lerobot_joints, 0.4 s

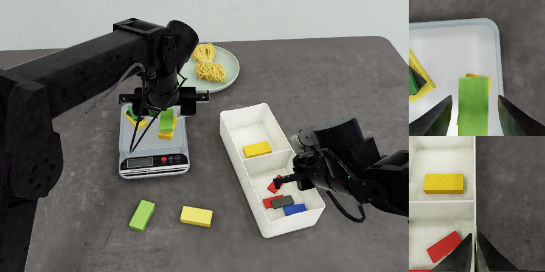R joints 27 71 28 -3 11 11, 301 -196 60, 67 12 -74, 18 -98 0, 5. L joints -32 126 113 -57 -11 -27, 445 57 83, 33 -1 -94, -6 -100 -1, 44. Camera -73 29 609, 65 -6 -76, -10 -100 0
{"right_j1.pos": 26.9, "right_j2.pos": 70.9, "right_j3.pos": 28.2, "right_j4.pos": -2.8, "right_j5.pos": 11.1, "right_j6.pos": 10.7, "right_grip.pos": 5, "left_j1.pos": -31.8, "left_j2.pos": 126.1, "left_j3.pos": 112.7, "left_j4.pos": -56.8, "left_j5.pos": -10.8, "left_j6.pos": -27.1, "left_grip.pos": 50}

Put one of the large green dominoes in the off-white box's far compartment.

{"right_j1.pos": 26.9, "right_j2.pos": 70.9, "right_j3.pos": 28.2, "right_j4.pos": -2.8, "right_j5.pos": 11.1, "right_j6.pos": 10.7, "right_grip.pos": 0, "left_j1.pos": -31.7, "left_j2.pos": 126.4, "left_j3.pos": 112.8, "left_j4.pos": -56.6, "left_j5.pos": -10.7, "left_j6.pos": -26.7, "left_grip.pos": 51}
